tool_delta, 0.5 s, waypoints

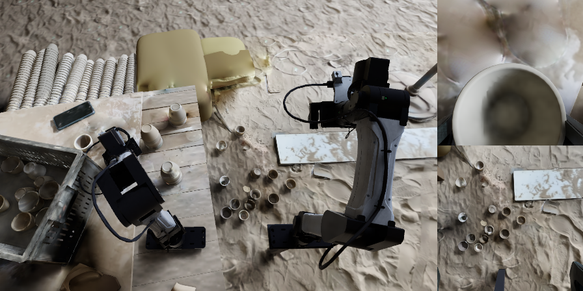R 297 585 393, 0 88 47, 100 0 2, 98. L -390 850 427, -39 74 54, 81 0 58, 75. Camera 892, -2 88 47, 100 2 0

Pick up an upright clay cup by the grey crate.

R500500500 L513499499501503499490
